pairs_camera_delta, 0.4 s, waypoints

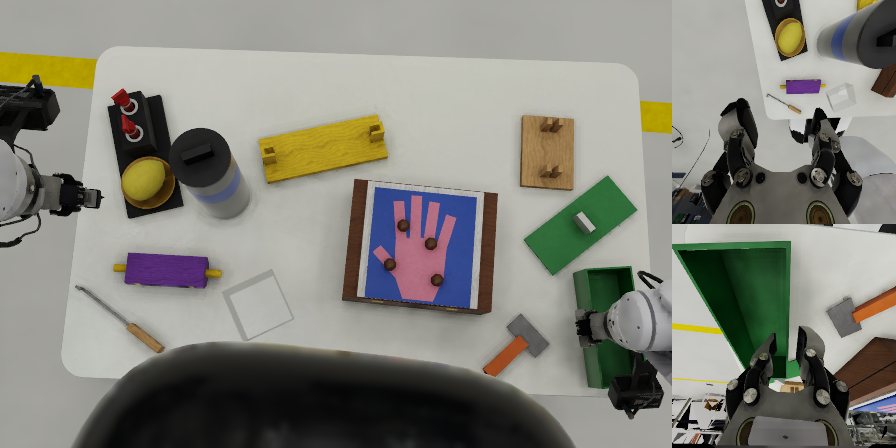R 412 167 1032, 0 20 98, -100 6 -1, 28. L -351 -35 826, 1 3 100, 100 7 -1, 77. Camera 1092, 0 -20 -98

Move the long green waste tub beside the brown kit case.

R: position x=-1 y=+2 z=+2 rotation rx=-0.3 ry=+0.0 rz=+0.4 grip=-28 | L: position x=+0 y=+0 z=+0 rotation rx=-0.1 ry=+0.0 rz=+0.0 grip=+1
